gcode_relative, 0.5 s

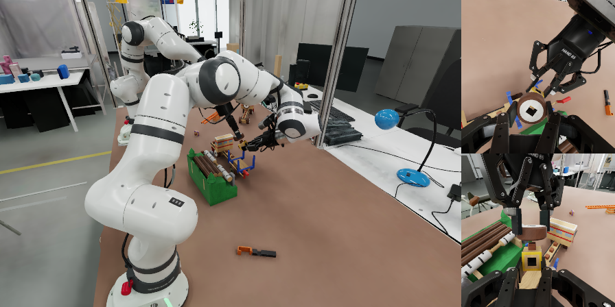R 454 -99 172, -54 65 -53, 76 65 1, 32. L 426 -66 221, 34 -40 -85, -26 -91 32, 51. Camera 53 -936 716, 30 79 -53, 93 -36 0

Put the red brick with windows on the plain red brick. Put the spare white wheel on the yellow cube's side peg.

T1 G91 G1 X0.0 Y0.0 Z0.0 A0.0 B0.0 C0.0 S0.4
T2 G91 G1 X0.3 Y0.2 Z0.0 A0.0 B0.0 C0.0 S11.5
